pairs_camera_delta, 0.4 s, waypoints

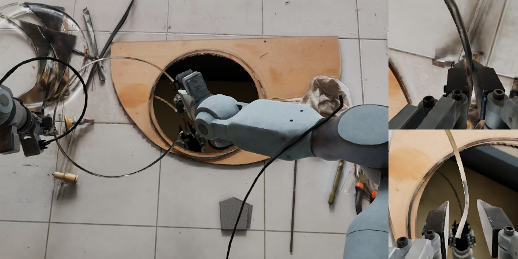R -32 -96 1242, -27 -24 93, 87 -47 14, 28. L -377 11 1244, 20 20 96, -97 19 17, 7. Camera 1331, 0 -28 -96

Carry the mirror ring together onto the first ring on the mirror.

R: position x=-4 y=-11 z=+24 rotation rx=+0.1 ry=+0.1 rz=+0.3 grip=-5 | L: grip=-7
